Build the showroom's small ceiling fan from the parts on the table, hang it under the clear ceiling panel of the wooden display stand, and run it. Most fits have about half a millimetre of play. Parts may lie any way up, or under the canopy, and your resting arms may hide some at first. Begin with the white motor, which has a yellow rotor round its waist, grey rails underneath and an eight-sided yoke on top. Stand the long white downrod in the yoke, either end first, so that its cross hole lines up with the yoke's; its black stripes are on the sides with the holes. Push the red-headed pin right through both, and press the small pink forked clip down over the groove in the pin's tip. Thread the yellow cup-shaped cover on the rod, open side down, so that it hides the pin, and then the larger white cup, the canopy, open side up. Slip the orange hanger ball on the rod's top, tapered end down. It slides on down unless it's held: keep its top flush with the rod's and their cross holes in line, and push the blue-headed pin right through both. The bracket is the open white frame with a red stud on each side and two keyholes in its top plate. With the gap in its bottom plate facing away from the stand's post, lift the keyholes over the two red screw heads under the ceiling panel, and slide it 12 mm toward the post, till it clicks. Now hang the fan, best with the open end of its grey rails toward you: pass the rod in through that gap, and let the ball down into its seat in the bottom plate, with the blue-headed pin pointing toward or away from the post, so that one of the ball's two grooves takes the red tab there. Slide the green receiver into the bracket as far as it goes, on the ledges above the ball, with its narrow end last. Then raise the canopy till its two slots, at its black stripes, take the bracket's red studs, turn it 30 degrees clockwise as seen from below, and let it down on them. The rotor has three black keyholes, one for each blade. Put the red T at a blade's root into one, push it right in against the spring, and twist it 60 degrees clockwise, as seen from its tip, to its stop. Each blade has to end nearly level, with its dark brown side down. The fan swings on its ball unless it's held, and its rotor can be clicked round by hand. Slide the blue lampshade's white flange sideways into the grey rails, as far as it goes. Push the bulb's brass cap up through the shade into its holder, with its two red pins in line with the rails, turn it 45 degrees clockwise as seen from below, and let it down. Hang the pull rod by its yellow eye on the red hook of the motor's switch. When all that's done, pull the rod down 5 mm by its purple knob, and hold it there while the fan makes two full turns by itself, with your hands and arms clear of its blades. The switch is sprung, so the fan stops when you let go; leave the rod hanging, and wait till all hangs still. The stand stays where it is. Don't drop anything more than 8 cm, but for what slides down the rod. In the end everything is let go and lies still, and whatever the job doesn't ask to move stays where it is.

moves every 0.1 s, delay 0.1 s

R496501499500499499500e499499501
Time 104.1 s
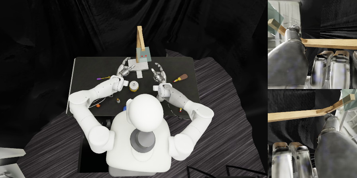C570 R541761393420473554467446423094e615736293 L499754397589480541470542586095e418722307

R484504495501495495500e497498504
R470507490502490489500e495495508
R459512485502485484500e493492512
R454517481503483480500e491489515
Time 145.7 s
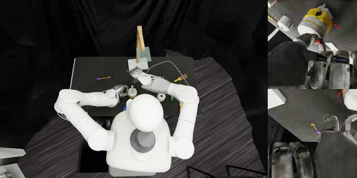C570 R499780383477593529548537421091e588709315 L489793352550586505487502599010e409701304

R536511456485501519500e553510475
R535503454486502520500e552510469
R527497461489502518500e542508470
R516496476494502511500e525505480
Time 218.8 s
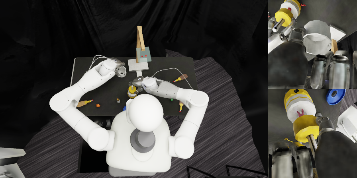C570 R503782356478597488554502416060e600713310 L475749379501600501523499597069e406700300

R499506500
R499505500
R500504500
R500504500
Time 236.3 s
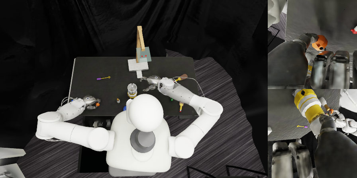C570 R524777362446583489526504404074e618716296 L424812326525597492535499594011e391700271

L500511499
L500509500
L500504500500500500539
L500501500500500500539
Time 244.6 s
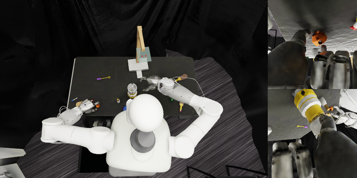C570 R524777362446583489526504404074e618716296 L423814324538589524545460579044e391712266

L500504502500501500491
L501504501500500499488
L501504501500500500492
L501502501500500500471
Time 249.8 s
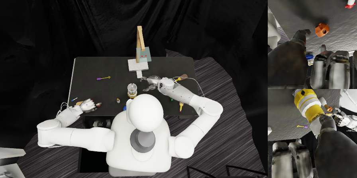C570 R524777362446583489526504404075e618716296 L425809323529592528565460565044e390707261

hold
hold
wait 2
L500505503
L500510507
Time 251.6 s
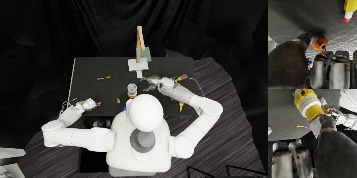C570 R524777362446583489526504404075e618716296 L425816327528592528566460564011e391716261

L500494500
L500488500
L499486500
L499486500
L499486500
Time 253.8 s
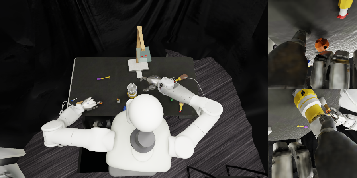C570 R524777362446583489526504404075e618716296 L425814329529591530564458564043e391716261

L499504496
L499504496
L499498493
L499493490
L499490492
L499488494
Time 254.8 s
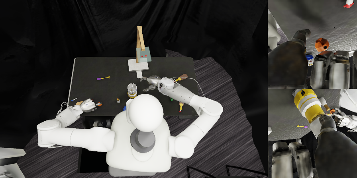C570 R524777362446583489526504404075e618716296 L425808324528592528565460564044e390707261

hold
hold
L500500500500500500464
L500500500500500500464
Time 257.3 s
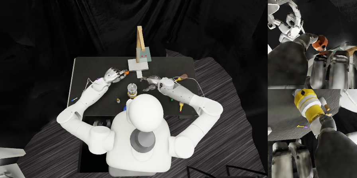C570 R524777362446583489526504404075e618716296 L488747373580537547518410539011e403733282

hold
R498498501499501501500e499500501
R492491504497503504500e497501503
R485483508495505509500e495502505
R480477511493507513500e493503506
R477470514491509516500e492504507
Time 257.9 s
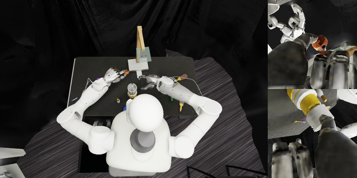C570 R519771364437576487520501402075e617716298 L488747373580537547518410539011e403733282

R475465514488509518500e491504508
R475463515487509519500e490505509
R477463515487509520500e490505508
R479465513486508519500e490505508
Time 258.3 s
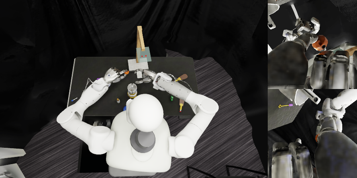C570 R508756370416553485508485401075e613718301 L488747373580537547518410539011e404733282

R482468512487507517500e491505507
R486472510489505514500e492504506
R491480507491504511500e494503504
R495489504495502506500e497502502
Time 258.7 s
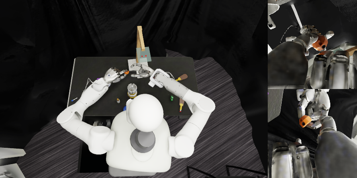C570 R501743374405528486504468405075e609720304 L488747373580537547518410539011e404733282

R498497502e499501501
hold
hold
hold
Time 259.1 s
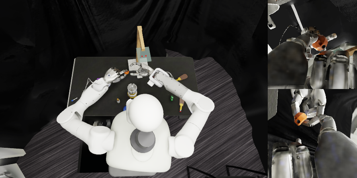C570 R500741375404525487504465406075e608720304 L488747373580537547518410539011e404733282

hold
R496502499500501501475
R493504499500501501475
R494503500500500501492
R495503501
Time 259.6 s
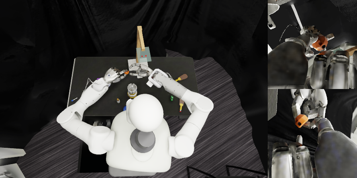C570 R498742375404524487504465407051e607721305 L488747373580537547518410539011e404733282

R494503500500501500500
R494503500
R496502500
R496502500
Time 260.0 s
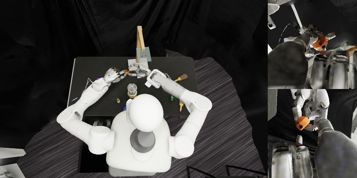C570 R496743375404523488503465407051e606722305 L488747373580537547518410539011e404733282

R496502500
R496502500
R496502501
R496502500
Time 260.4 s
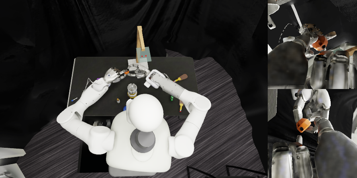C570 R494744375404523488503465407051e605723306 L488747373580537547518410539011e404733282

R497502500
R497502500
R496502500
R496501501
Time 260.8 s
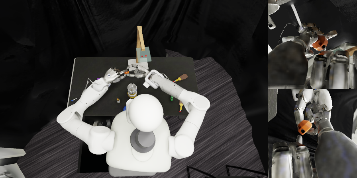C570 R493745374404524488503465407051e604723307 L488747373580537547518410539011e404733282

R497501501
R497501500
R497502500500501501495
R497502500500501501495
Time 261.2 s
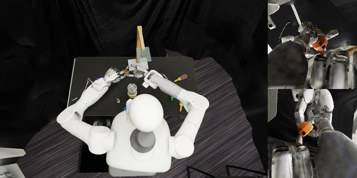C570 R491746375404523488503464407050e603723307 L488747373580537547518410539011e404733282

R498500500
R498500500501500500491
R498501500501500500491
R499500501500500500461
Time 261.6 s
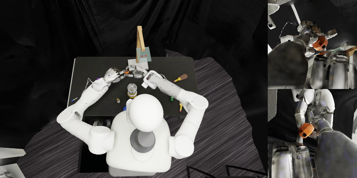C570 R490746374403523488503465406040e602724307 L488747373580537547518410539011e404733282

R500500501500500500464
R500500500500500500471
R500500500500500500471
R500500500500500500471
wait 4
L500500500500500500537
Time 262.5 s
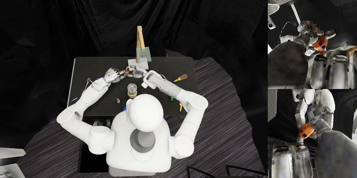C570 R490746374403523488503465406032e602724308 L488747373580537547518410539011e404733282

L500500500500500500537
L500500500501500500517
R499501498 L501499499501500500505
R499501498 L501499499
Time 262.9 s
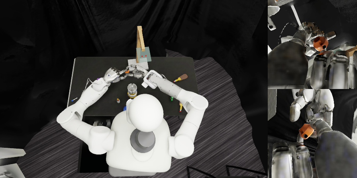C570 R491746375403523489502465406032e602724308 L488747374579537548518410540039e403733282

R499501498 L501498499
R498501498 L502498499
R498501498 L502499499
R498502497 L502498499
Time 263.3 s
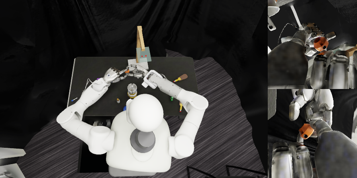C570 R491746375403523489502465406032e602724308 L488747374580537548518410539041e403733282

hold
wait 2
L496499498
L493497496
L492497496
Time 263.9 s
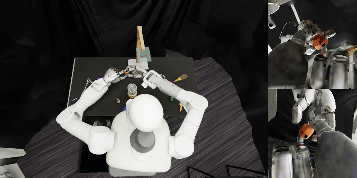C570 R490746375403523488503465406032e602724308 L487746373580537548518410539042e403732281

L493497497
L494497497
L494497497
L496498498e499503494
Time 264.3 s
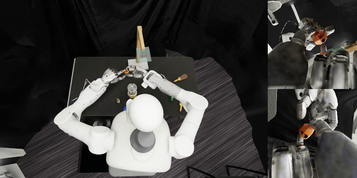C570 R490746375403523488503465406032e602724308 L485745371580537548518410539042e401730279

L496498498e500505494
L497499497
L497499498
L496499498
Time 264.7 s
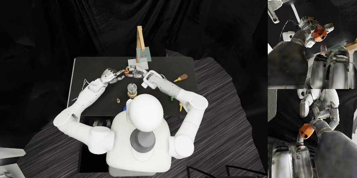C570 R490746375403523488503465406032e602724308 L483744370580537548518410539042e400731277

L496498498
L497498499
L497499498
L496499498
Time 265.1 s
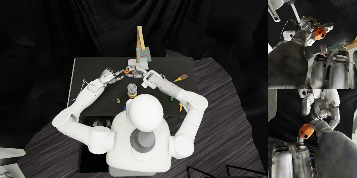C570 R490746375403523488503465406032e602724308 L482743370580537548518410539042e400729277

L496498498
L497498498
L497499499e500504495
L497498499e500504495
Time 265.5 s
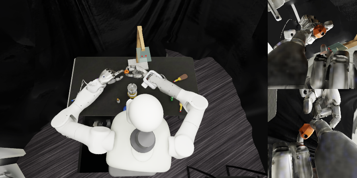C570 R490746375403523488503465406032e602724308 L480742369580537548518410539042e399728276

L498500498
hold
hold
hold
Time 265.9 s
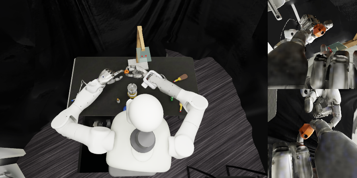C570 R490746375403523488503465406032e602724307 L479742369580537548518410539042e399729274

hold
R504506495503500498490e505499498
R512519483510501492490e515495491
R521528468517501489490e525492484
R525527457520499490490e529491479
R522519457517498493490e526491480
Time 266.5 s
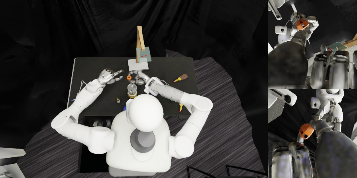C570 R497755364407536494500483401032e609722303 L479742369580537548518410539042e399729274

R514508470511499497490e517494486
R505501489504499499490e506498494
hold
hold
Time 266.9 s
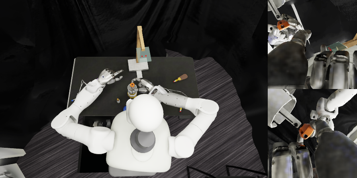C570 R502759354409541497501496400032e616720298 L479742369580537548518410539042e399729274

hold
hold
L496506502497499500500e499499499
L484522507491496501500e498497497
L467544512483491502500e496495495
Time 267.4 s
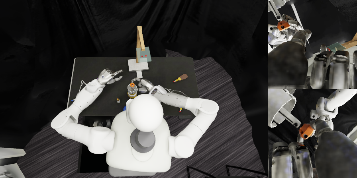C570 R502759354409541497501496400032e616720298 L477744369579538548517411543042e398729274

L450562512475487503500e494492493
L432574508470484503500e493490491
L415581500468480503500e493488491
L403582488467477504500e492486490
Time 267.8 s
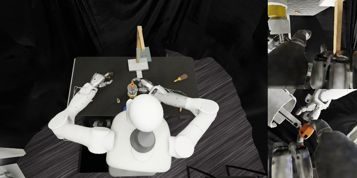C570 R502759354409541497501496400032e616720298 L452773372568559544506436577042e396725271

L392576476467475504500e492486490
L387564466470474504500e493485491
L388549458474475504500e494485492
L394533453478476504500e495486492
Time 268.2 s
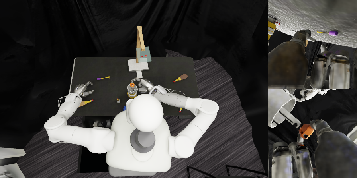C570 R502759354409541497501496400031e616720298 L404804359550580533473478594042e393719267

L405519455483478505500e495486493
L422509460487481504500e497489495
L443502470491486503500e498491496
L467500482495492502500e499495498
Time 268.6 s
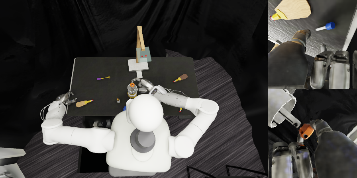C570 R502759354409541497501496400031e616720298 L367811340536590526445498584042e391714264

L489500494499497501500e500498499
L499500499
L500500499
hold
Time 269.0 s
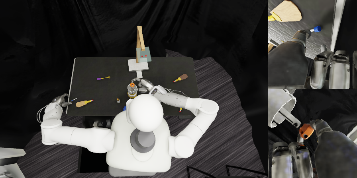C570 R502759354409541497501496400031e616720298 L362811337534591525441499581042e391713263

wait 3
L502506500499500500492
L505511500499501500492
L507512500
L505507500
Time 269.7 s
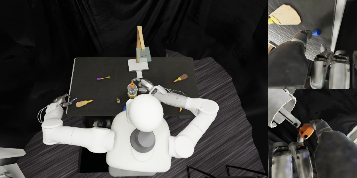C570 R502759354409541497501496400031e616720298 L363814337534591524442500581037e391714264

L504507500
L504509501
L504506501
L502503500501500500491
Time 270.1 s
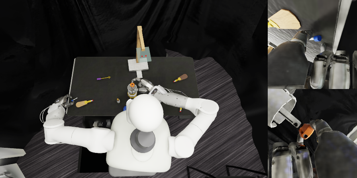C570 R502759354409541497501496400031e616720298 L364817337534591524442500581037e392717264

L501503500500501500491
L502503500500501499488
L503502500500500500492
L502502500500500500482
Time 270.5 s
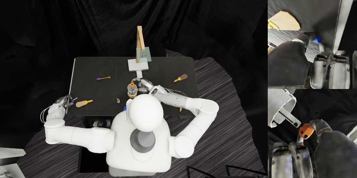C570 R502759354409541497501496400031e616720298 L365818337534591524442500582019e392718264

L500501500500500500485
L501500500500500500494
L500500500500500500494
L500501499500500500494
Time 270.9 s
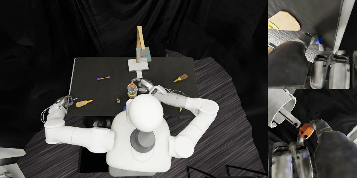C570 R502759354409541497501496400031e616720298 L365818337534591525442499582010e392718264

L501495499
L501488500
L498485500
L498485500
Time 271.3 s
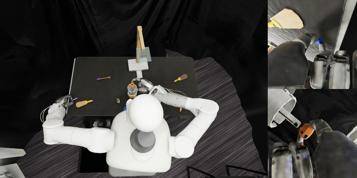C570 R502759354409541497501496400031e616720298 L366815337534591524442500582010e391715264

L498486501
L498487501
L499492500
L499498500
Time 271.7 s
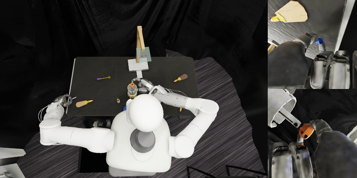C570 R502759354409541497501496400031e616720298 L365810337534591524442500582010e390710263

hold
hold
L509498507501500498494e500500501
L533493524503501493494e501500505
L557486541505503489494e502500510
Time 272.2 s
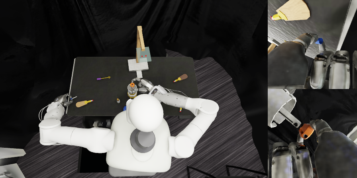C570 R502759354409541497501496400031e616720298 L369809340537589525443500582010e390709264

L567479546506504487494e502499512
L562476540505504488494e502498511
L541482526503503493494e501498507
L515492510e501500503
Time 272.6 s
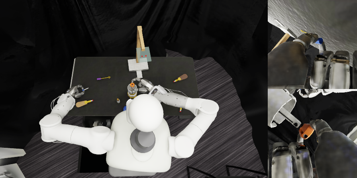C570 R502759354409541497501496400031e616720298 L394801357553580529448503585010e391709268

L502499501
hold
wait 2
L502499501e500500501
L510499504500501498494e501501502
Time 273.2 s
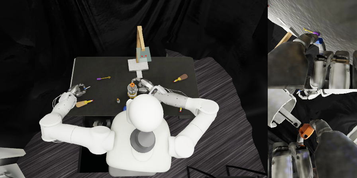C570 R502759354409541497501496400031e616720298 L397800359554579529448504585010e391709268

L520497508500502497494e501501505
L531495511499502495494e502501507
L539492514498502494494e503501509
L547490515498504494494e503500511
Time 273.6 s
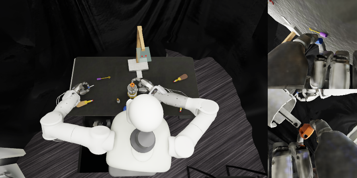C570 R502759354409541497501496400031e616720298 L407798362559576527451508587010e392709271

L553486515498505494494e504498514
L557483514498505494494e505496515
L560479512498507495494e505495516
L562476507497508496494e506492516
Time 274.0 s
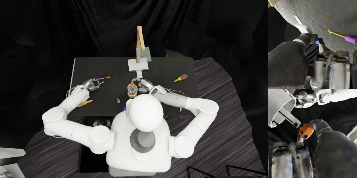C570 R502759354409541497501496400031e616720298 L431792369567571519459515590010e393708277

L561474503497508497494e506489517
L558473498497509499494e507486517
L554472494497510501494e507483516
L548473490496509502494e507482514
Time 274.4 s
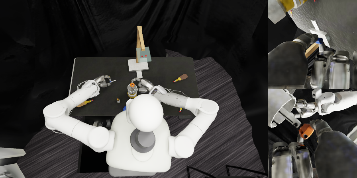C570 R502759354409541497501496400031e616720298 L457782369571570506471521593010e396703284

L541474487496509504494e507480512
L534476484498509505494e507478510
L527479482498508506494e506477507
L520482482498506507494e506478505
